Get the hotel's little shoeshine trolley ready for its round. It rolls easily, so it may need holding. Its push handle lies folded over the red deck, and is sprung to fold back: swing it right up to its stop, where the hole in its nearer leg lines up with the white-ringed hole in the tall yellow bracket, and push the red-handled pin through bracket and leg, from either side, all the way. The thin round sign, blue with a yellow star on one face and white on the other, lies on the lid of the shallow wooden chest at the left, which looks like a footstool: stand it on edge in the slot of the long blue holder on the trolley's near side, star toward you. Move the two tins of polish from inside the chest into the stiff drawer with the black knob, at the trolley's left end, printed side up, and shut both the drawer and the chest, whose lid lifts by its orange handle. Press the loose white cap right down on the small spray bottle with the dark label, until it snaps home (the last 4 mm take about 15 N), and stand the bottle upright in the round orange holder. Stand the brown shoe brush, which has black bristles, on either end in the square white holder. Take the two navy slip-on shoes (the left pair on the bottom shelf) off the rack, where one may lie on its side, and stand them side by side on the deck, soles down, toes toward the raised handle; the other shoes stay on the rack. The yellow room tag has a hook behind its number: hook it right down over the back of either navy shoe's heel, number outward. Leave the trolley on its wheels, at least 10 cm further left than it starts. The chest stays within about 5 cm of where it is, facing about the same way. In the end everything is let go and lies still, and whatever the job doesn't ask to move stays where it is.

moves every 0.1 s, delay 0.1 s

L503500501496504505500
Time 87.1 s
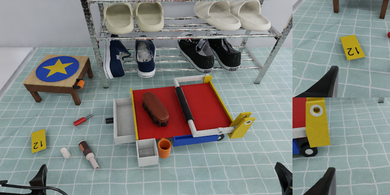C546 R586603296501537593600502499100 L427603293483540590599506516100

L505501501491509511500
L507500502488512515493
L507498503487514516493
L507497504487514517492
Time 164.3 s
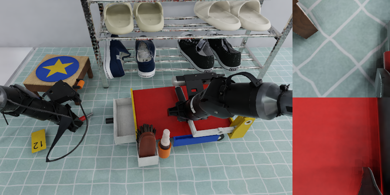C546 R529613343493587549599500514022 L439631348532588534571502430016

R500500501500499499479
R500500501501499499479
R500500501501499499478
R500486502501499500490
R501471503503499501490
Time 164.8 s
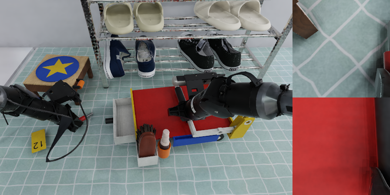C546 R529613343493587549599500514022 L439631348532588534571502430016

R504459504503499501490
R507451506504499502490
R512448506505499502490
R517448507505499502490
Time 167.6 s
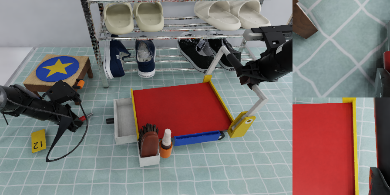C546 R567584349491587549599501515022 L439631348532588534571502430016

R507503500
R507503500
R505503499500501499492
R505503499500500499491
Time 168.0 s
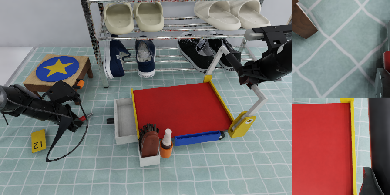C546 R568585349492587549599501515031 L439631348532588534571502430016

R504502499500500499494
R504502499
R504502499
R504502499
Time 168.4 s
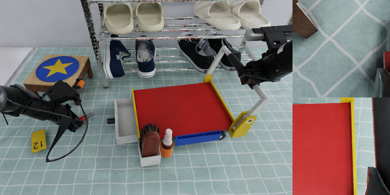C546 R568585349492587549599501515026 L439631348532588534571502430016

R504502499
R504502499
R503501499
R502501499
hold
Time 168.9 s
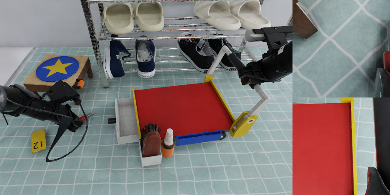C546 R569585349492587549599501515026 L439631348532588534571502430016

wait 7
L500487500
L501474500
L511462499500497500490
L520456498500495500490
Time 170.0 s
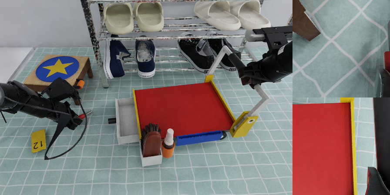C546 R569585349492587550599500515026 L439625348531588535572502431016

L534458496501491498490
L542461494502488497490
L546462492503487495490
L547464489503486493490
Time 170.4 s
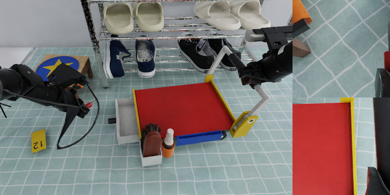C546 R569585349492587550599500515026 L453611347530587540579501438016

L545464487504485491490
L544463486505485490490
L544461483506486488490
L543460481506487486490
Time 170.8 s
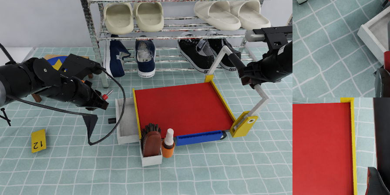C546 R569585349493587550599500515026 L468599343532582548587495451016

L544460480506488483490
L545460480506490481490
L544468484505494481490
L542475489505497483490
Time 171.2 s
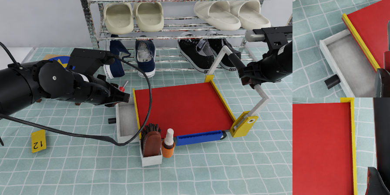C546 R569585349493587550599500515026 L484586336541572556590480461016

L539480493504499484490
L540481493503499483490
L541480493503499482490
L541481493503500483490
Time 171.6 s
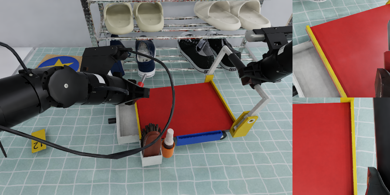C546 R569585349493587550599500515026 L497580334552562558585467459016

L540482492502499483490
L540483491501499483490
L538483492500499483490
L537482490500498482490
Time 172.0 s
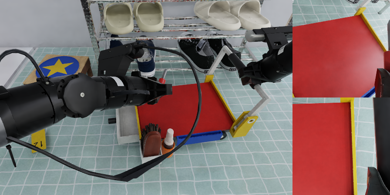C546 R569585349493587550599500515026 L510575330563551559577452459016

L537480489500497482490
L533481490500497484490
L532482487498496483490
L533482484497495482490
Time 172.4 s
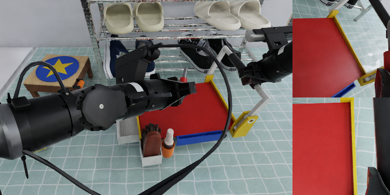C546 R569585349493587549599500515026 L522571325570541559568438461016

L527484487497495484490
L526486484496493485490
L527487480494492484490
L520490485496494488490
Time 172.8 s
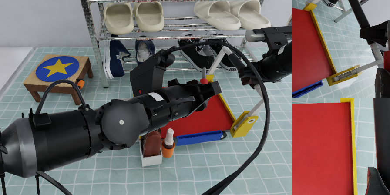C546 R569585349493587549599500515026 L532566318573531560557424470016

L518494481494492488490
L519496476491491486490
L514498481493492489490
L510503479491491491490
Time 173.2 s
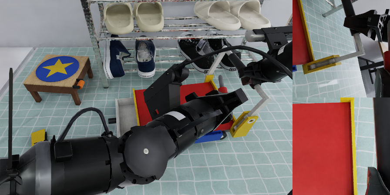C546 R569585349493587549599500515026 L538566311573527563548414481016

L509506473490489492490
L507506476491491493490
L510513478491490495490
L515519479491490496490
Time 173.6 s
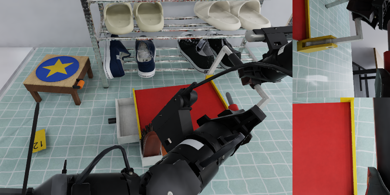C546 R569585349493587549599500515026 L542568302569529567543410495016

L512515485494492497490
L517517495497495497490
L524518503499496497490
L530520505500497497490
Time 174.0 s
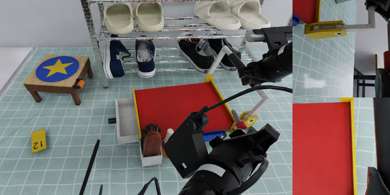C546 R569585349493587549599500515026 L548576299565532569540408505016

L532522506502499498490
L532523507502499498490
L532523508502499497490
L521514508502499498490
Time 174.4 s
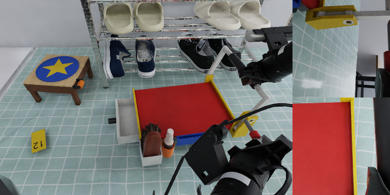C546 R569585349493587549599500515026 L559586300565532569538408507016

L519516508503499498490
L521519509503499498490
L523523509502500498490
L518518508
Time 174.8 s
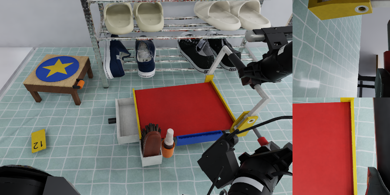C546 R569585349493587549599500515026 L566594301565531569537407507016

L514514509502500498490
L512511508502500498490
L511510508
L509509507
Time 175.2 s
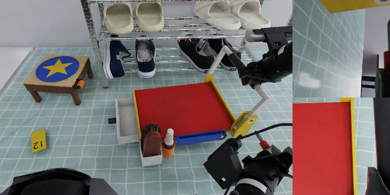C546 R569585349493587549599500515026 L570600304566531569536407507016

L506505506
L503501507
L502498509
L501497511
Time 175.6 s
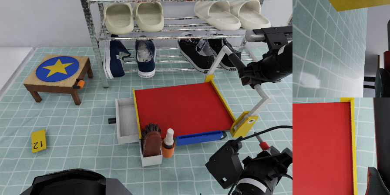C546 R569585349493587549599500515026 L571602305565531569536407507016

L501498510
L501498508
L501498507
L501498505
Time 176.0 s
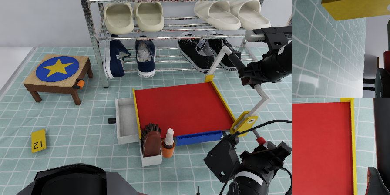C546 R569585349493587549599500515026 L571602309565530570535407507016

L501497503
L501498501
L501498501
L501497501
L501498501
L501498501
L501498501
L501498501
L501498501
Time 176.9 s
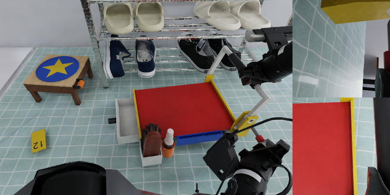C546 R569585349493587549599500515026 L571602309565530570535407507016

L501498501
L501498501
hold
hold
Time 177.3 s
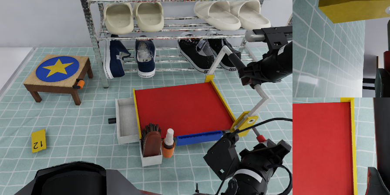C546 R569585349493587549599500515026 L571602309566529570535407506016

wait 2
L501499502500501499490
L502498504500503499490
L503498503500503499490
L502499502
hold
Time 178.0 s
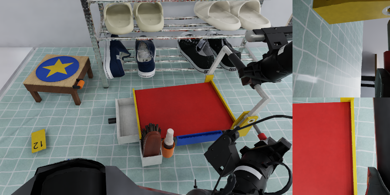C546 R569585349493587549599500515026 L572601311567529568535406505016

hold
hold
hold
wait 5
R500500500500500500474
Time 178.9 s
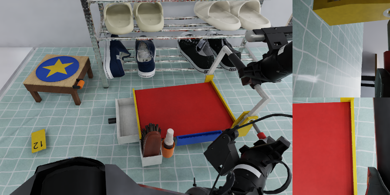C546 R569585349493587549599500515026 L572601311567529568535406505016

R500500500500500500474
R500500500500500500477
R499500500500500500478
R500500500500500500477
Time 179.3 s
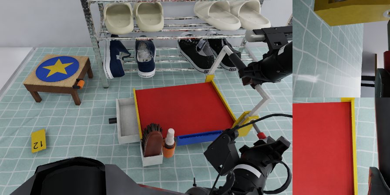C546 R569585349493587549599500515023 L572601310568529568535406505016

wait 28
L500498501499501499490
L500497501
L499498503
L498500507
R500500500500500500514 L497502509
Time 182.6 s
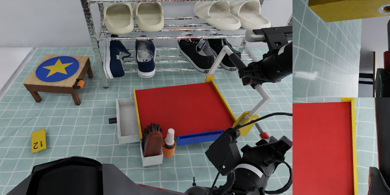C546 R569585349493587549599500515023 L573600310569528566534406505016

L497502509
L497501510
R498499500500500500491 L497501510
R498499500501500500490 L497501510
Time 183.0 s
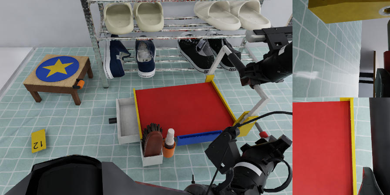C546 R570585349493587549599499514029 L573600311569529566534406505016

R498499500501500501494 L497501510
R498499501 L497501511
R498499501 L497501512
R498499501 L496502513
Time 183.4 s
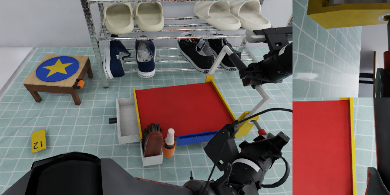C546 R570586348493587549599499514026 L573600312570529566534406505016

R498499501 L495502515
R498499502 L493502517
R498499502 L491501520501496500490
R498498502 L491501523501495500490
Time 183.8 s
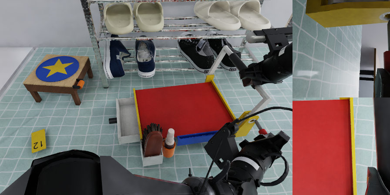C546 R570586348493587549599499514026 L573600312571529564534406505016

R498498502 L490500526501494500490
R498498502 L490501528501493500490
R498498502 L488502530502493500490
R498498502 L486503531502493500490
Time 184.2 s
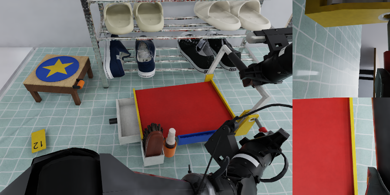C546 R570586348494587548599499514026 L574600314571529564534406505016

R498497502 L483504531502492500490
R498497502 L482503532502492499490
R498498502 L481502532501491499490
R498498502 L481502530501492500490
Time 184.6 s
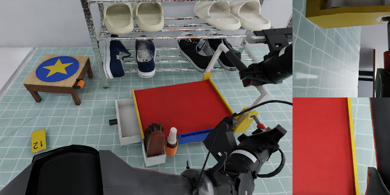C546 R570586348493587549599500514026 L573599316571528565533406505016

R498498502 L482502528501492500490
R498498502 L483502526501492500490
R498498502 L484502525501493500490
R498498502 L485502523501493500490
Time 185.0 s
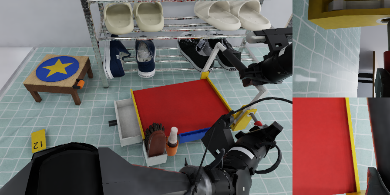C546 R570586348493587549599500514026 L572599318570528565533406505016

R499498502 L485502523501493500490
R499498501 L485502523501493500490
R499498501 L485502523501493500490
R499498501 L487502519501494500490
R499498501 L489503517501495500490
R499499501 L492504512501496501490
R499499501 L494504510500497501490
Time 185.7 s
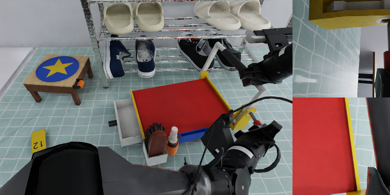C546 R570586348493587549599500514026 L572599318570528566533406505016

R499499501 L494504509501497501490
L496505507
L498506505500498501490
L497505505
L497505505
L497505506
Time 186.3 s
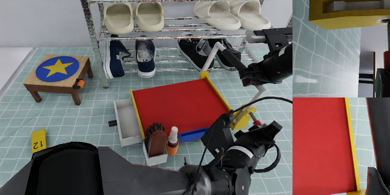C546 R570586349493587549599500514026 L572599318570528566534406505016

L497505506
L497505505
L497505505
L497505506
L497505505
L497505505
L497505506
L497505506
L497505506
L497505506
L499505504500497501490
L501505503500495501490
L503504501500494500490
L504503499500494500490
L505501496501495500490
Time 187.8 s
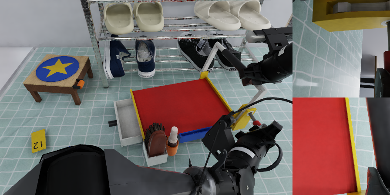C546 R569586349493587549599500514026 L573601319566529569534406507016

L506501495501496501490
L506501494501496501490
L506501493500496500490
L506501492
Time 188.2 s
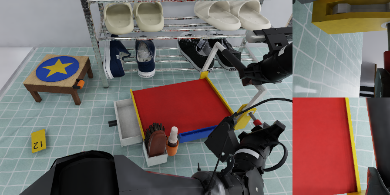C546 R569586349493587549599500514026 L574601320562529573534406508016

L506501491
L505501491
L505501491
L505501491
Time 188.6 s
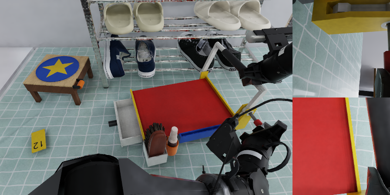C546 R569586349493587549599500514026 L574601320560529574533406509016

L505501491
L505501491
L505501491
L505501491
L504501492
L503501494
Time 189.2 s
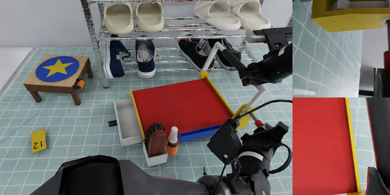C546 R569586349493587549599500514026 L574601319561528574533406509016

L502501495
L502501496
L502501496
L502501496
L502501496
L502501496
L502501496
L502501497
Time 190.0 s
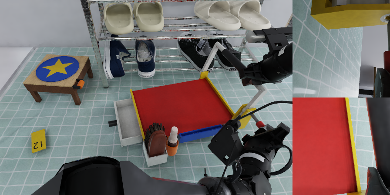C546 R569586349493587549599500514026 L575601318561528574533406508016

L501501498
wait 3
L500501501
L500501503
L499501504
L499501506
L499501507
L499501507
L499501506
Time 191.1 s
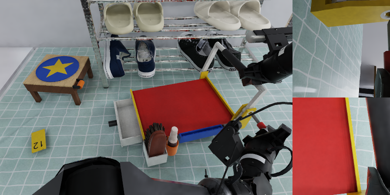C546 R569586349493587549599500514026 L575601319561529574534406508016

L500500506
L500500505
L500500504
L500500503
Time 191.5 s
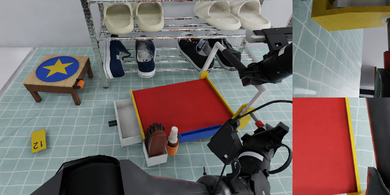C546 R569586349493587549599500514026 L574601320561529574534406509016

L500500503
L501500503
L501500503
L501500503
L500500502
L500500503
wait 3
R500500500500500499474 L501500502500501499490
R500500500500500500474 L501500503501501498490
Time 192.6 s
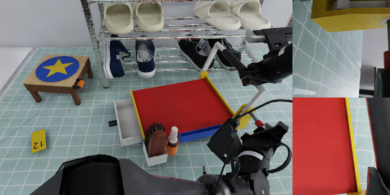C546 R569586349493587549599500514023 L574601320561528574533406509016

R500500500500500500477 L500500504501501496490
R500500500499500500477 L498500505502500496490
R500500500499500500477 L497500507502500495490
L495500509503499494490
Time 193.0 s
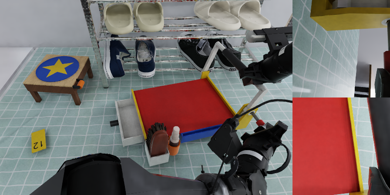C546 R569585349493587550599500515023 L576601320564525572529404508016

L493499511503498493490
L491499513503497492490
L490498515503497494490
L490498516502496495490
